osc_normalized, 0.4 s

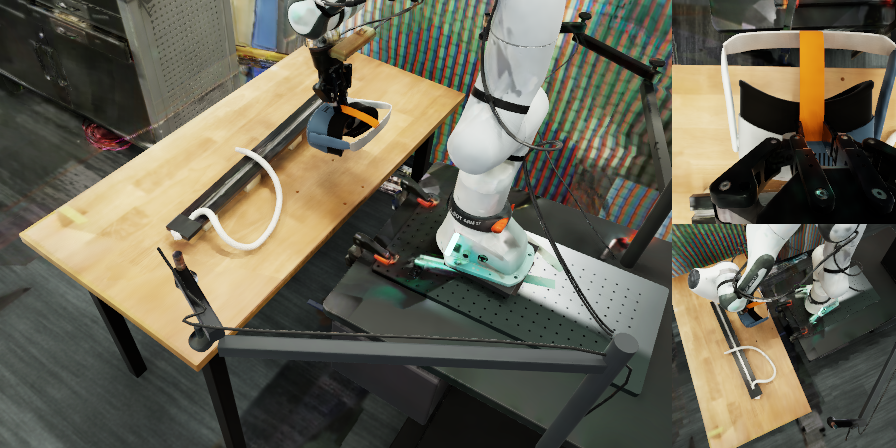R 418 -75 204, -33 -1 -95, -1 100 -1, 26. Camera -235 895 1030, 38 -56 -73, -81 -58 2

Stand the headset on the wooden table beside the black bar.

[0.027, -0.167, -0.234, 0.002, 0.001, 0.002, 1.00]
